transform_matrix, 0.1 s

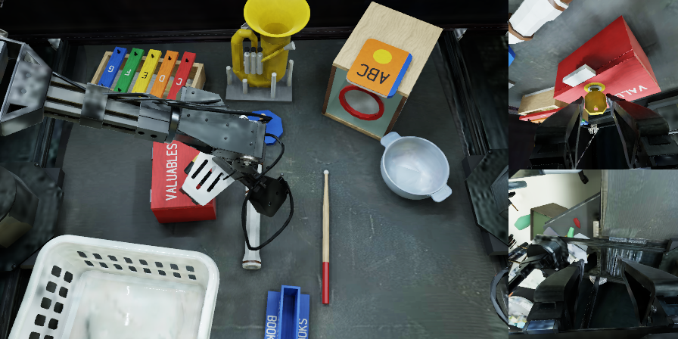R -260 -322 275, -25 1 -97, 97 2 -25, 41. L 54 106 99, 29 37 -88, -81 59 -2, 27. Camera -296 21 770, 45 -1 -89, -2 -100 -1
right matrix: -0.014 0.967 -0.254 -0.260 1.000 0.017 0.009 -0.322 0.013 -0.254 -0.967 0.275; gripper: 0.041
left matrix: -0.514 -0.808 0.286 0.054 -0.719 0.589 0.369 0.106 -0.467 -0.016 -0.884 0.099; gripper: 0.027

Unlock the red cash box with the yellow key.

right matrix: -0.017 0.967 -0.253 -0.260 1.000 0.020 0.009 -0.322 0.014 -0.252 -0.968 0.275; gripper: 0.042
left matrix: -0.382 -0.902 0.200 0.054 -0.798 0.431 0.421 0.105 -0.466 0.001 -0.885 0.096; gripper: 0.000
